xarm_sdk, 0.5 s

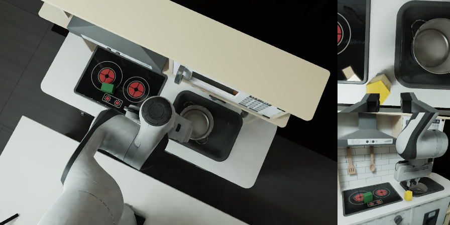R 361 5 81, -1 1 -100, 7 -100 -1, 23. Camera 273 -68 1055, 14 6 -99, 43 -90 0
arm.set_servo_cartesian([361.1, 4.7, 81.5, -179.4, 0.4, 3.9])
arm.set_gripper_position(253)

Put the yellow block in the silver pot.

arm.set_servo_cartesian([344.5, 25.4, 89.7, -179.8, -0.1, 3.1])
arm.set_gripper_position(254)
